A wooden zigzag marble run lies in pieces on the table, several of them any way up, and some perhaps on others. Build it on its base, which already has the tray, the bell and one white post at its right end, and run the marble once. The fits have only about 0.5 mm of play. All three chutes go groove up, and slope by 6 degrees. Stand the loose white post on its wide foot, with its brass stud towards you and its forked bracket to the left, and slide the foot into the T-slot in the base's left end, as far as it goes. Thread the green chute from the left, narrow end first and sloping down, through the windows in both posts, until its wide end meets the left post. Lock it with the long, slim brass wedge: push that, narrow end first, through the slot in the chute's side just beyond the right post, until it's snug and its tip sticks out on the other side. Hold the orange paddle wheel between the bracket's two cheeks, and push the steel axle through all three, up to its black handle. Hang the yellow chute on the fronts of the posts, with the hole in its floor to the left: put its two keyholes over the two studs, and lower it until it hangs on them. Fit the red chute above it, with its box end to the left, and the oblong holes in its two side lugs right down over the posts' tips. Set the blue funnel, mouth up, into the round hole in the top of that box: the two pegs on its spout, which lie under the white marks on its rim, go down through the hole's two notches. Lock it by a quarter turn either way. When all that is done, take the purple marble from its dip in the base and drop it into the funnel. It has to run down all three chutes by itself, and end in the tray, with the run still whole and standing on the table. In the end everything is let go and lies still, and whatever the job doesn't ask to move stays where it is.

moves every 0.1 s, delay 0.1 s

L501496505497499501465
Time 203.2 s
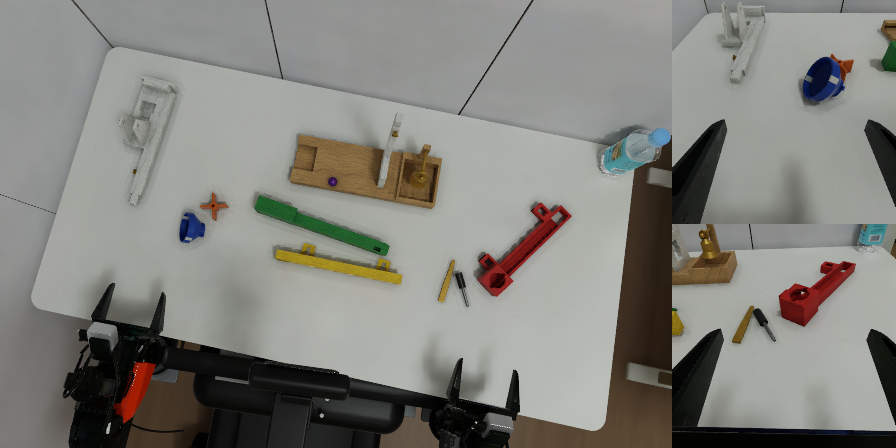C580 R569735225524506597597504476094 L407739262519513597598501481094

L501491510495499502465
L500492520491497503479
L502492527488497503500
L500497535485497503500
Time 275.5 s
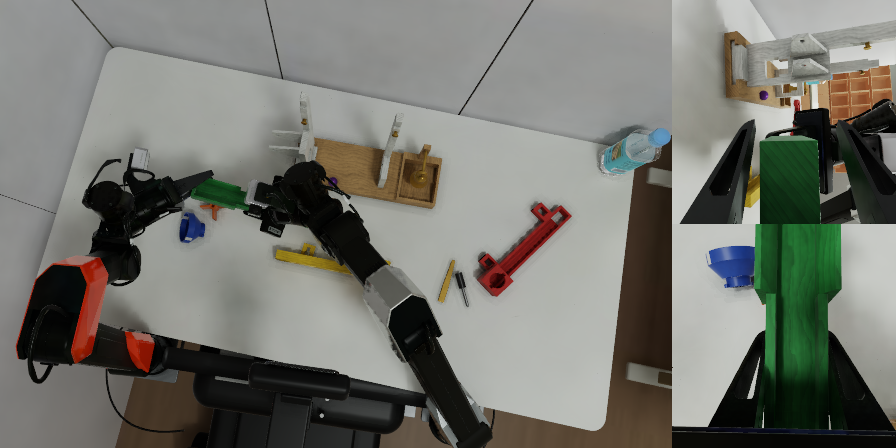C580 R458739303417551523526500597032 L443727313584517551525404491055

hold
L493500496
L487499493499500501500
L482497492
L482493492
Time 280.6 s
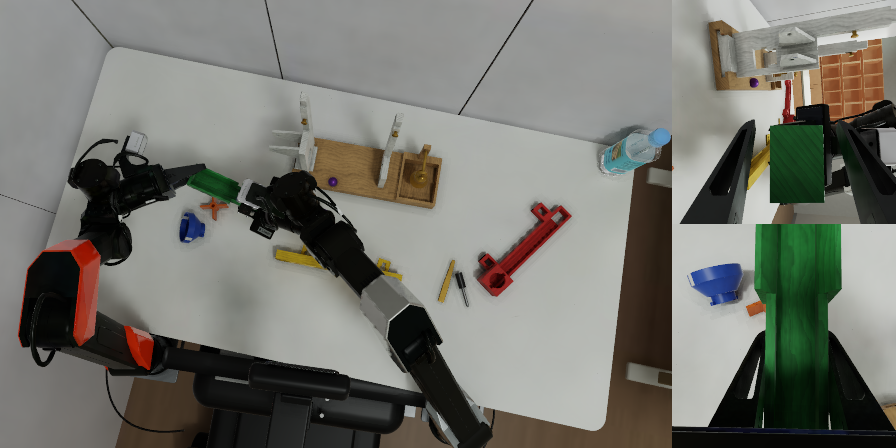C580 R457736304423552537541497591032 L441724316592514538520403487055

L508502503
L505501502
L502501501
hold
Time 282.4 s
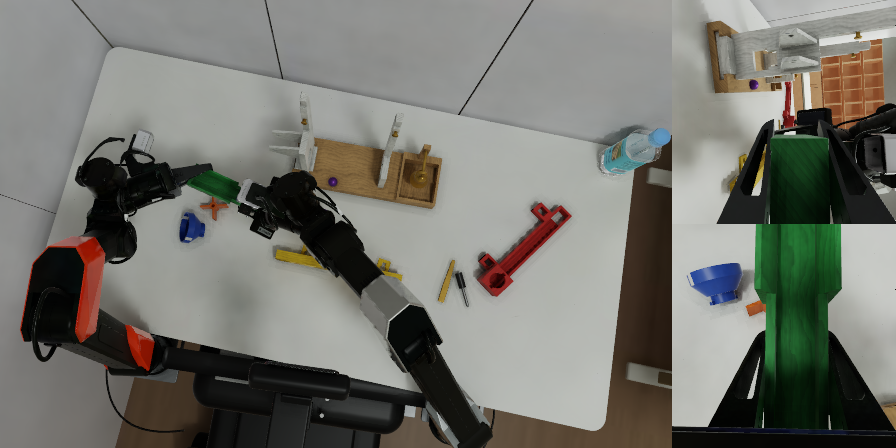C580 R457736304423552537541497591034 L443725317592514537520403487030

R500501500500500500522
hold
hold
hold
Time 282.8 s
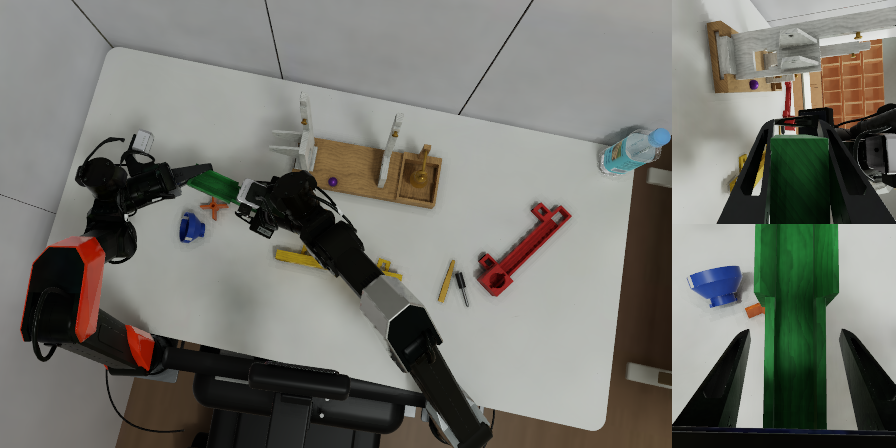C580 R457735304423551537541497591057 L443725317592514537520403487030

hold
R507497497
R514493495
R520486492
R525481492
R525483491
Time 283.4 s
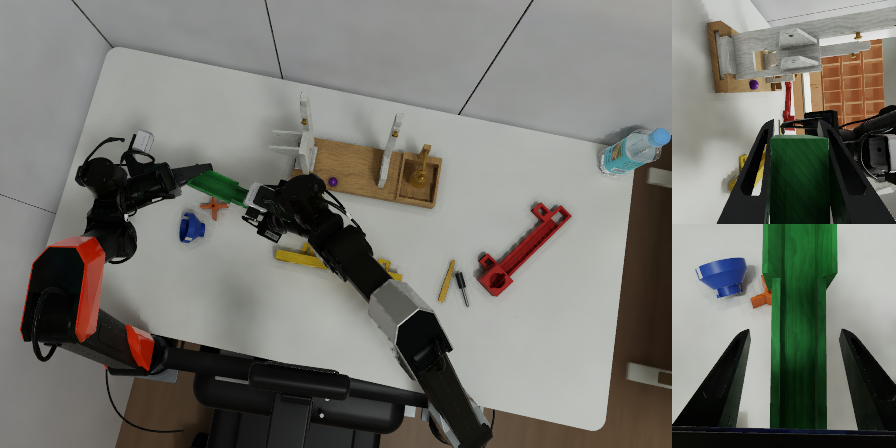C580 R463731301423552536541498591057 L443725317592514537520403487030

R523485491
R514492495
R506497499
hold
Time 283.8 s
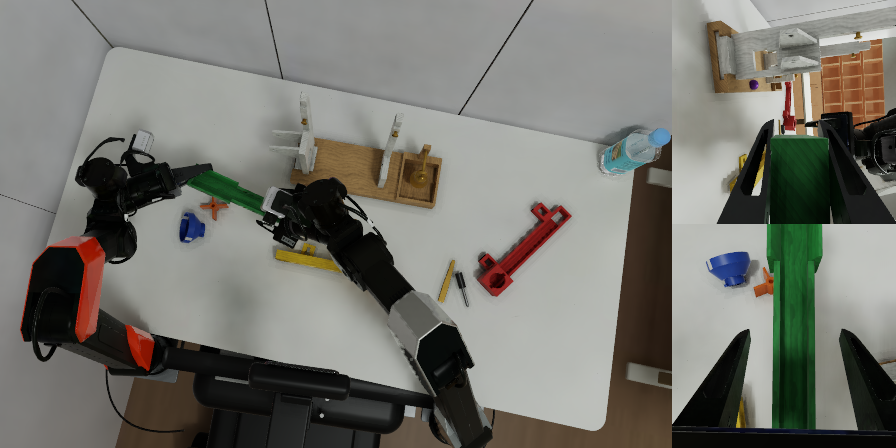C580 R468727299423551537542497591057 L443725317592514537520403487030

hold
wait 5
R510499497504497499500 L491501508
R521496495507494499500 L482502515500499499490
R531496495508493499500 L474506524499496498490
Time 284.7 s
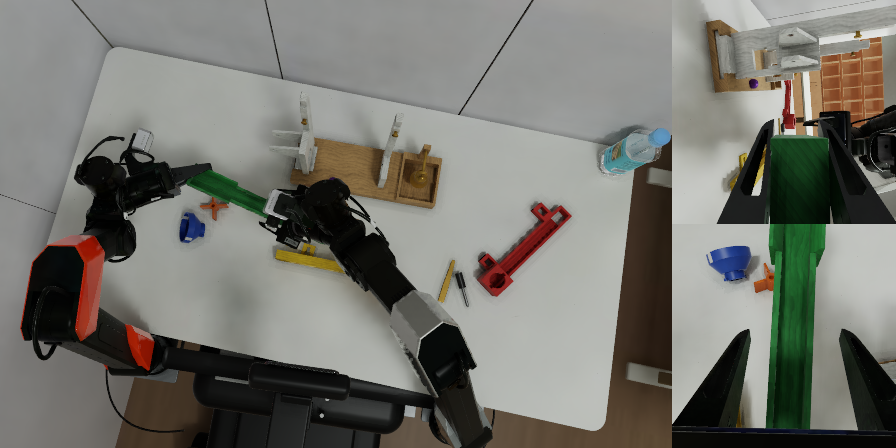C580 R470728298422551535538494592057 L442725318592514537520403487030

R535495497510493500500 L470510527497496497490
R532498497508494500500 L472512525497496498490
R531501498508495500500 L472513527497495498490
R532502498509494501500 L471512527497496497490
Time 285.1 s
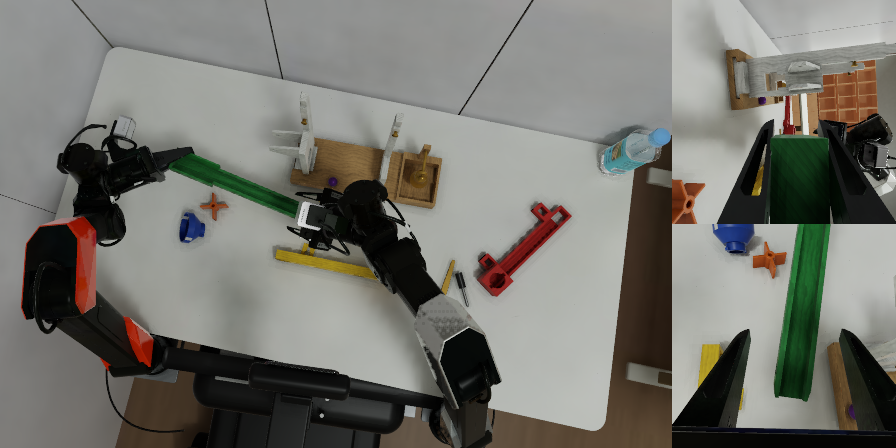C580 R482728296418547533527481594057 L433727326591512540517402489030

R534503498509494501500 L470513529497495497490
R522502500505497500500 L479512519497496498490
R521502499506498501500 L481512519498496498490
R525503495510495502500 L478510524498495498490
